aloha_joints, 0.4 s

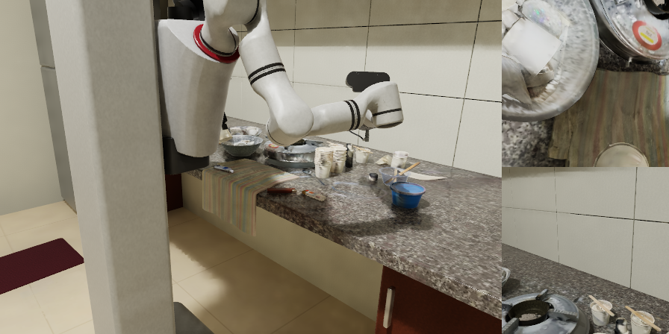R joints 4 106 -63 -81 -85 -74 103, 421 -225 193, 68 68 -28, 71 -70 -1, 31. L joints -17 -84 84 101 96 101 -206, 259 199 135, 0 -51 -86, 0 -86 51, 43. Camera -488 -842 404, 62 73 -31, 76 -65 0
[-0.291, -1.468, 1.460, 1.758, 1.670, 1.758, -3.595, 0.68, 0.062, 1.853, -1.091, -1.417, -1.488, -1.296, 1.801, 0.49]

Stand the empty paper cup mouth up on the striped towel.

[-0.179, -1.683, 1.365, 1.526, 1.405, 1.714, -3.308, 0.62, 0.119, 1.838, -1.184, -1.257, -1.368, -1.569, 1.577, 0.47]
